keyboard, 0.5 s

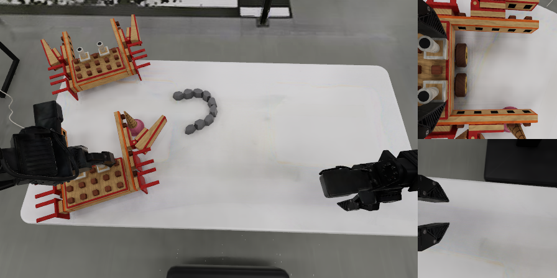R 333 621 109, 0 100 0, -11 0 99, 34. L -318 650 186, -6 98 17, 95 1 32, 94. Camera 740, 0 92 39, 100 0 0

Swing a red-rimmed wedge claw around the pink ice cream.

L> r2 w1 z9
